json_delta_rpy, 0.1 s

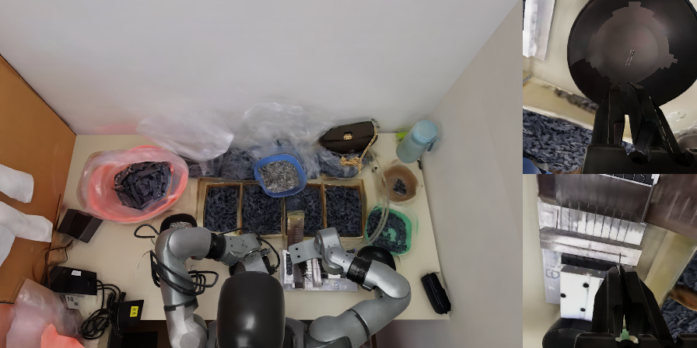R 227 -165 57, -2 0 -100, 98 21 -2, 1. L 209 32 59, -2 0 -100, -46 89 1, 6. Camera 26 -4 1120, 39 1 -92, 3 -100 0

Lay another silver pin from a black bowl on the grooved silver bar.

{"right": {"position": {"x": 1.3, "y": 1.4, "z": -0.7}, "rotation": {"roll": -0.1, "pitch": -0.3, "yaw": -1.1}, "grip": 0.00}, "left": {"position": {"x": 0.2, "y": 1.0, "z": -3.0}, "rotation": {"roll": 0.1, "pitch": 0.0, "yaw": -1.0}, "grip": 0.07}}
